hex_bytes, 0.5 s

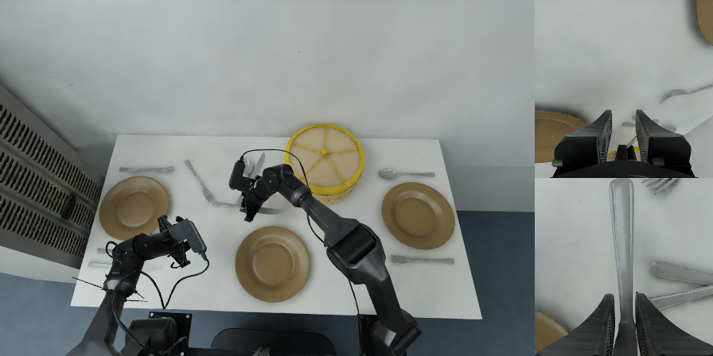R -89 909 340, -46 89 -2, 18 12 98, 13. L -240 867 233, 26 89 38, -50 -21 84, 25. Camera 990, -2 90 43, 100 2 0

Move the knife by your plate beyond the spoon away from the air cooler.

6A0A365C065484BC52FFF8008008008037FE808BEC
